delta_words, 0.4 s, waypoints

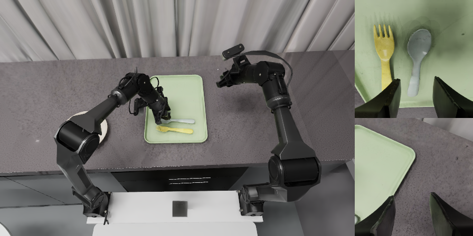R 176 577 554, -29 71 64, 87 -8 49, 36. L -50 723 485, 39 92 5, 0 -6 100, 35. Camera 798, -1 84 54, 100 1 0

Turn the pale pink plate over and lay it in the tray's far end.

R right 0 tipaway 0 open 1 L left 161 up 52 near 9 tipaway 14 ccw 8 tipleft 3 open 2
